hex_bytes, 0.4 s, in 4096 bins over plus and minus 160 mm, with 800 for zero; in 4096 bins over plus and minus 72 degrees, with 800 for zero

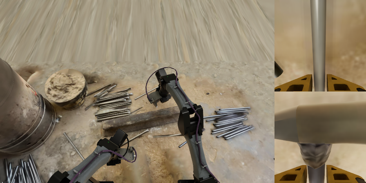R 170 918 471, 0 100 5, -39 -5 92, 17. L -101 912 118, 5 100 -1, 4 -1 -100, 11. Camera 937, 1 87 50, 100 -1 0

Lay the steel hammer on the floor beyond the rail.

8007F780780B8047FFFFF7FE8068037FF8017F9FFF
